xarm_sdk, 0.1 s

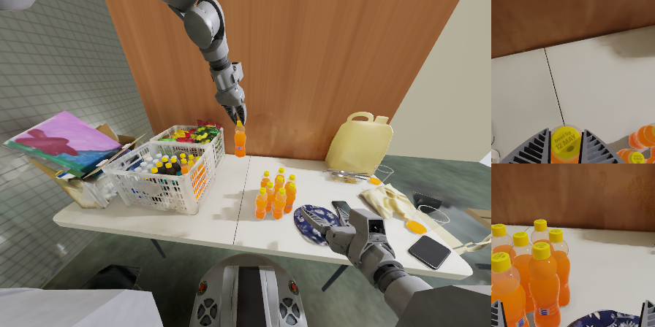R 212 -252 184, 93 2 -37, 1 -100 -1, 119. L 510 43 416, 48 -22 -85, -42 -91 -1, 27. Base. Camera -117 23 600, 84 -1 -55, -1 -100 1
right.set_servo_cartesian([212.5, -252.0, 184.1, -178.5, -68.3, -0.6])
right.set_gripper_position(843)
left.set_servo_cartesian([510.3, 42.8, 415.6, -179.6, -31.8, -25.0])
left.set_gripper_position(192)
base.move(0.0, 0.0, 0.0)

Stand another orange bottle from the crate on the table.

right.set_servo_cartesian([212.5, -252.0, 184.0, -178.5, -68.4, -0.6])
left.set_servo_cartesian([511.6, 14.1, 411.0, -179.7, -31.9, -25.6])
left.set_gripper_position(0)
